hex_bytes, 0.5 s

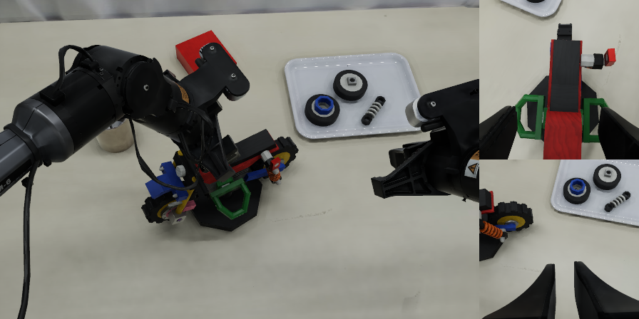R 224 488 272, -22 79 58, 93 0 36, 14. L -10 537 324, 40 88 26, 50 3 -87, 65. Camera 737, 3 88 47, 100 -4 0

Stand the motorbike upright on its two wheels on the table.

7FE803804800800800DB67FE8038C17F67F77EF575
